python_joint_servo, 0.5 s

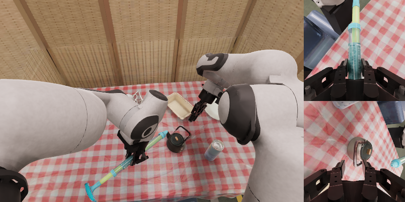R joints -5 32 -5 -100 25 96 70, 525 -238 126, -46 45 -76, -54 54 64, 36. L joints -22 1 -13 -141 6 115 145, 304 59 143, -30 33 -89, 76 65 -2, 25. Camera 39 -28 834, 65 0 -76, 1 -100 0
right.servo_j([-0.079, 0.561, -0.085, -1.745, 0.428, 1.683, 1.214])
right.gripper.move(0.036)
left.servo_j([-0.388, 0.015, -0.227, -2.456, 0.110, 2.010, 2.537])
left.gripper.move(0.025)

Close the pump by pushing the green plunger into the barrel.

right.servo_j([-0.077, 0.557, -0.086, -1.753, 0.426, 1.687, 1.215])
left.servo_j([-0.478, 0.091, -0.313, -2.520, 0.283, 2.179, 2.624])
left.gripper.move(0.000)
